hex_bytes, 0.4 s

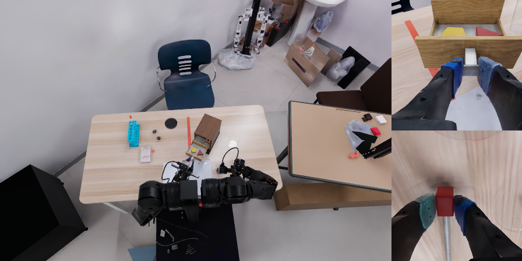R 220 1331 381, -1 100 0, 13 0 99, 16. L -29 1209 446, 43 21 88, 90 0 -44, 12. Camera 1346, 0 89 46, 100 1 0

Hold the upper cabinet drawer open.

7EF8077F3800800800FFF800800800800800800FFF
